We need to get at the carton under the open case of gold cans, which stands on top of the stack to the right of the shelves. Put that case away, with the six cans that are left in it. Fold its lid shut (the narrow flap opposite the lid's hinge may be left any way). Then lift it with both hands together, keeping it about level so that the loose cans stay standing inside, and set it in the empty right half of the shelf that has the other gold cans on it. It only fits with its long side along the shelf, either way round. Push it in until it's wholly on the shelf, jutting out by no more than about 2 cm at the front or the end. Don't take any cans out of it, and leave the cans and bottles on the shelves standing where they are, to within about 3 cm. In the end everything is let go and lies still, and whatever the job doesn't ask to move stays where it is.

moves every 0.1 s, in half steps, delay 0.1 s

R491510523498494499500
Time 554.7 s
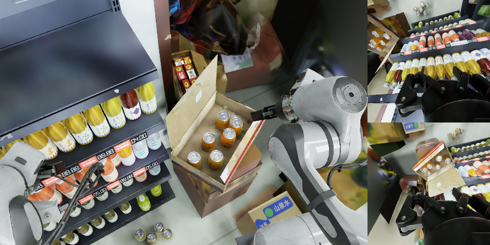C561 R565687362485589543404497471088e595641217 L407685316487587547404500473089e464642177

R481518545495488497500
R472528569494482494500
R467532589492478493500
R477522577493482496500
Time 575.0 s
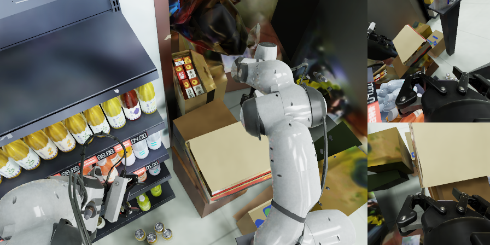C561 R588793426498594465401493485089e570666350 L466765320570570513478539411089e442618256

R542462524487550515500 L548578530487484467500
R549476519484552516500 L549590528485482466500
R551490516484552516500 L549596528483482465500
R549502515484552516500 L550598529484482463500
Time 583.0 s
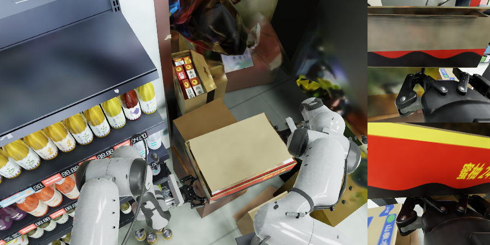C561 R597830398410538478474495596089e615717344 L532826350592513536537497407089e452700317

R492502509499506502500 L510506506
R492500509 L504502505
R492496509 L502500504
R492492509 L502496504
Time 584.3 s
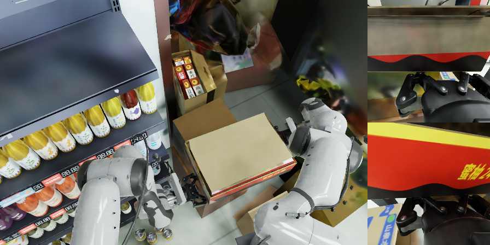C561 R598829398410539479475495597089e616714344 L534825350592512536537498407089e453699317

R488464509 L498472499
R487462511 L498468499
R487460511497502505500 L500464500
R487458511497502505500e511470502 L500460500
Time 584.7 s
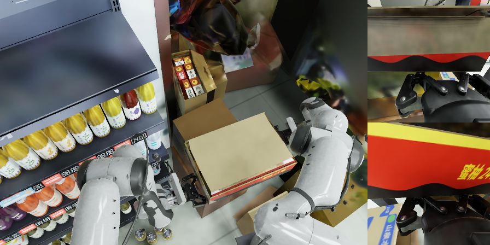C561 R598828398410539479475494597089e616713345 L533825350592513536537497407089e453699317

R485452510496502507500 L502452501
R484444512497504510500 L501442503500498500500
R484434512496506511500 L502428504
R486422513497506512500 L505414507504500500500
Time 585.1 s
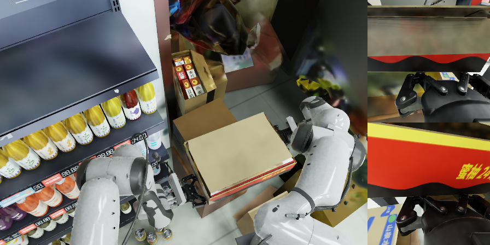C561 R597826398410538478474495596089e617711345 L533825349592515536537496407089e453697317

R488408514496504514500 L506398510505500499500
R488396514497504517500 L506386510507500500500
R486382513496504519500 L505374507507500500500
R483374509496504519500 L504366505507498500500
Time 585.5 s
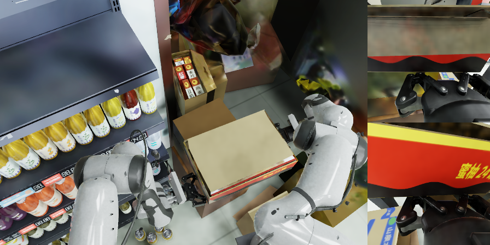C561 R597819398409536478474494597089e617705345 L533819350592516536537497407089e452690317

R478362506496502519500 L501352498507498500500e464370479
R475350504495500520500 L499340495507496500500e460360473
R469336501495500520500 L493324489510496499500
R472366500495500516500 L493352492510498499500
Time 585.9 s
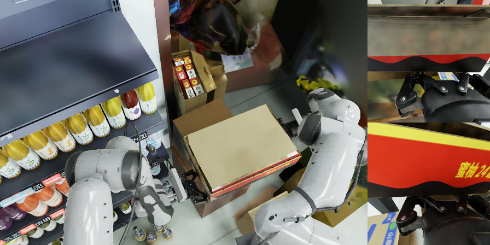C561 R596805399408531477474494596089e618696346 L533806349591515538539497408089e450679315

R470360496495500516500 L491346488509496501500
R468350495495498516500 L488338484508496502500
R465332493494498518500 L489322480507496500500
R470360496496498514500 L490346485509496501500
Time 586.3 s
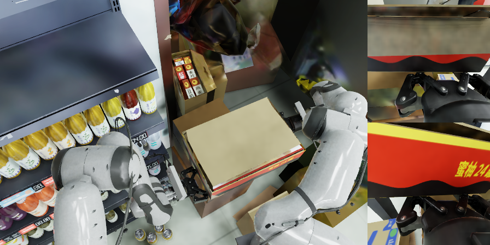C561 R593790398407526475473494596089e617685345 L532792347590515540541497409089e447665311

R470354496495498513500 L487340486509498501500
R469348494494496515500 L487334483506496501500
R473376494493498512500 L490360485506498501500
R471364495495496513500 L488348484506498501500
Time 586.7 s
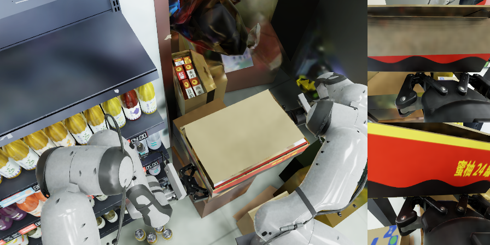C561 R591774397406521473471494596089e616675343 L531777345589515542543499410089e446651304

R469354494495496513500 L487336483506498501500
R474376497494498510500 L489360487507498500500
R474370497494498510500 L489356487507498500500
R472366496494498510500 L489354487507498500500
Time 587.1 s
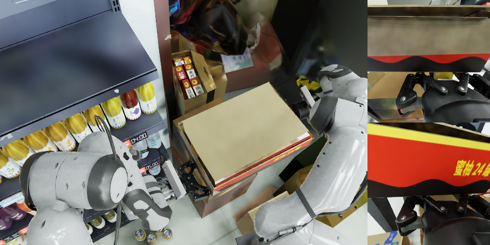C561 R589761396406518471469494595089e615667341 L529763343589515544545499411089e446639293

R472368496496498511500 L489358487506498501500
R473370498496498511500 L489358487506498501500
R477396500496500511500 L491384492506498501500
R480422502497500510500 L493410496509500501500
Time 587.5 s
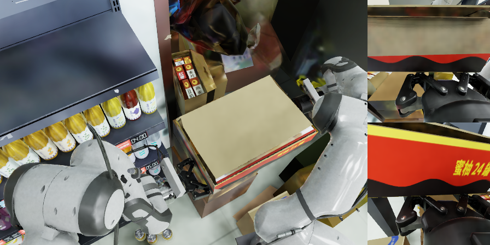C561 R587749395406515468467495594089e613661339 L528751341588516545546498411089e448629282

R484444504498502508500 L494432499507500500500
R487454506498502508500 L496448502507500500500
R488458509498502508500 L500454504507500500500
R490456513499502506500 L500454507507502500500
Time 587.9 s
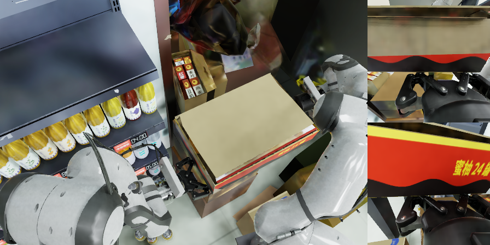C561 R586747394406514468467496594089e613659338 L528748340588516546546498411089e449625276

R492458514499504506500 L502454508507502500500
R493466512500504504500 L502460508507502500500
R497478510 L503470506507502500500
R497492505 L503482502
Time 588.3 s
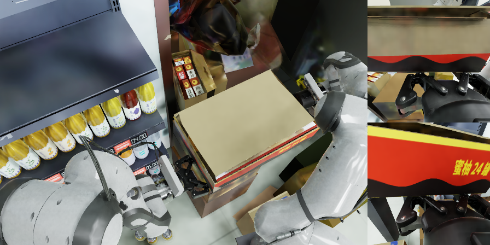C561 R585741396406512468467495594089e613657337 L527744341588514546547500412089e449624273

R496504502 L504494500
R497508501 L504502498
R497508501 L503504499
R498508503 L504504500
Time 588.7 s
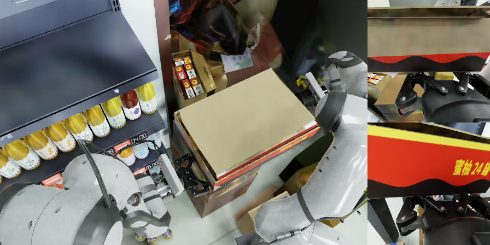C561 R585741395406511469468495595089e613657337 L527742341588514546546501411089e449622271

R500508504 L503504502
R500508504 L503502502
R500508504 L503502502
R500508504 L503502502
R500506504 L503502502
R501506503 L503502502
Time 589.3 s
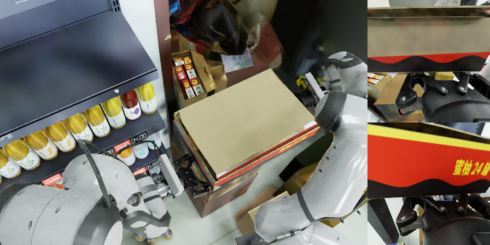C561 R585741396405511469469495595089e613657337 L527742341588514546546501411089e449623271

R501504503 L503504502
L503504502
L503502502
hold
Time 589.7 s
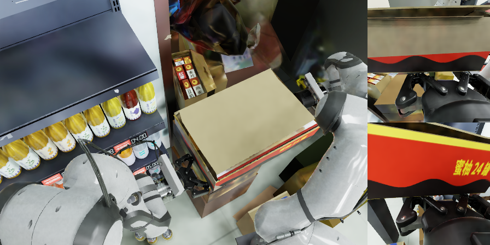C561 R585742396405512470469495595089e613657337 L528743341588514546546501411089e449623271

hold
hold
hold
hold
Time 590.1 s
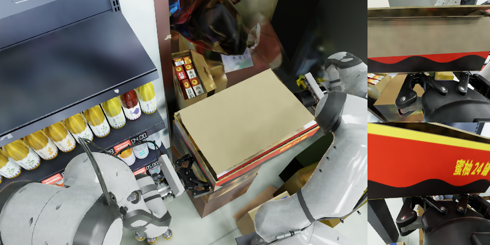C561 R585742396405512470469495595089e613657337 L528743341588513546546501411089e449622271

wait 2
R494478499 L498478496
R487456499500496500500 L492456493499498502500
R482432499499494502500 L490434490499496502500
R477414496499492502500 L486414485499494502500
R472396493500490500500 L483396477497492501500
R467386490500490500500 L481384473496490502500
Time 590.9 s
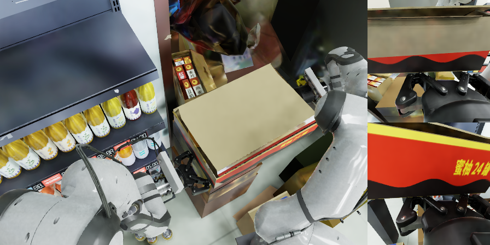C561 R583734398406511467467495594089e611654336 L527735342588512546547502412089e451620262

R462372490500490500500 L476372470496488502500
R459362488500490500500 L470362469497486505500
R457356487500490500500 L465354468497484505500
R457352487500490500500 L461348468498482503500
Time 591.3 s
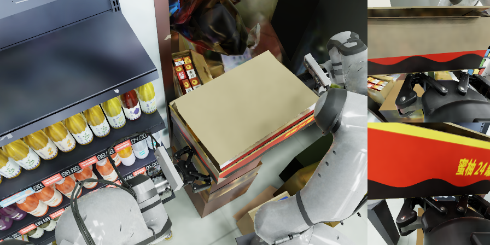C561 R578716399408511463462495592089e607647332 L527718339587513547548501412089e455616237

R455352486498490499500 L459342472499480502500
R455354486498490499500 L454340476500478500500
R453360489498490499500 L452344479500478500500
R452366491501490498500 L448350482500478500500
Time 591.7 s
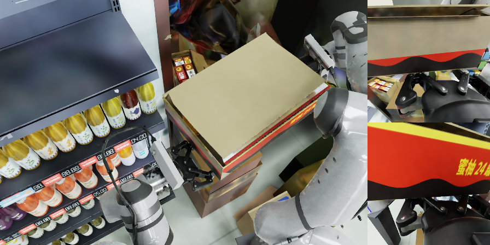C561 R572695398410511458457495590089e603640328 L525698335584514552552502415089e455621208

R450374494501490498500 L443360486498478499500
R448380498501490498500 L439370490499478497500e447572380
R446388501500490500500 L433380496499478497500e448564406
R444394505501492498500 L430388501499478497500
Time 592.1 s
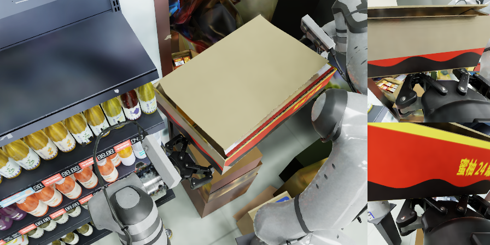C561 R564678398413511453452495588089e599636325 L521679332582514556556503417089e450630189

R443404511501492498500 L426400508497478498500
R441412514501494498500 L423406513497478498500
R437424517501494498500 L418418518497478498500
R436434519 L415428520498478496500
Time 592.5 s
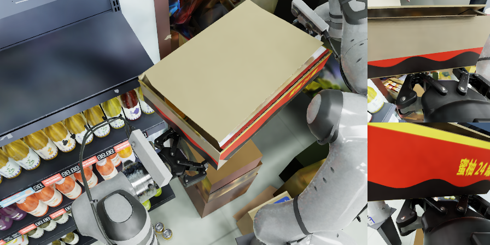C561 R554665399415510448447495585089e596634325 L514667330580514559559503419089e444636180

R433446519501496498500 L411440523498478496500
R430454522503496499500 L407448525498478496500e477522480
R426462524 L402458526497478498500e478518483
R421470526503498499500 L399468527497478498500
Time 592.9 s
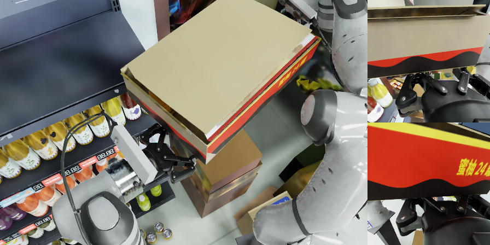C561 R543659400417510445444496583089e593634326 L506660331577514562562503422089e441640176

R418478527 L397478526497480498500
R417484528503498499500 L395486525497482498500
R414490529 L394494527497482498500
R413494531502498501500 L393496526497484498500
